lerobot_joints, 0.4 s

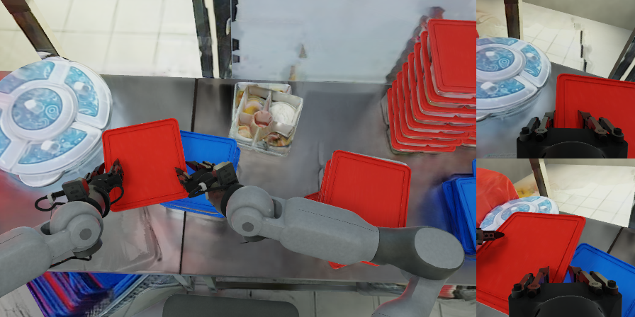R joints 19 57 -53 112 117 -26 45, 516 137 288, 52 60 -61, 64 -74 -19, 33. L joints -89 -23 130 -128 -137 -4 -52, 511 320 290, 76 13 -64, 30 -94 16, 38. Camera 117 -35 1261, 41 3 -91, 7 -100 0
{"right_j1.pos": 18.7, "right_j2.pos": 56.6, "right_j3.pos": -53.2, "right_j4.pos": 112.3, "right_j5.pos": 117.3, "right_j6.pos": -26.1, "right_j7.pos": 44.8, "right_grip.pos": 37, "left_j1.pos": -89.3, "left_j2.pos": -22.8, "left_j3.pos": 129.6, "left_j4.pos": -128.1, "left_j5.pos": -136.9, "left_j6.pos": -4.2, "left_j7.pos": -52.0, "left_grip.pos": 42}

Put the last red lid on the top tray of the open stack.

{"right_j1.pos": 22.0, "right_j2.pos": 55.7, "right_j3.pos": -54.8, "right_j4.pos": 111.7, "right_j5.pos": 120.5, "right_j6.pos": -26.0, "right_j7.pos": 44.7, "right_grip.pos": 35, "left_j1.pos": -84.8, "left_j2.pos": -28.0, "left_j3.pos": 125.3, "left_j4.pos": -125.8, "left_j5.pos": -139.8, "left_j6.pos": -5.4, "left_j7.pos": -48.9, "left_grip.pos": 40}
